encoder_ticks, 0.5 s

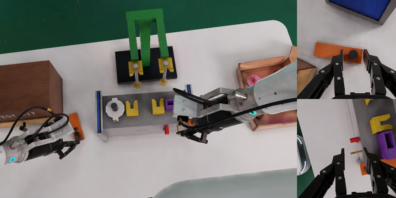R joints 113 -56 -85 71 -77 -70 43, 445 -80 211, 8 42 -90, 99 -17 0, 33. L joints -82 48 72 -35 62 53 6, 488 251 31, 32 -44 -84, -89 -43 -11, 37. Camera 253 27 980, 34 -3 -94, -8 -100 0
3338,1409,1079,2853,1174,1248,2538,33,1114,2593,2869,1649,2754,2646,2112,37

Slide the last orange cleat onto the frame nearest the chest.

3338,1409,1079,2853,1174,1248,2538,34,1123,2596,2861,1652,2747,2641,2122,0
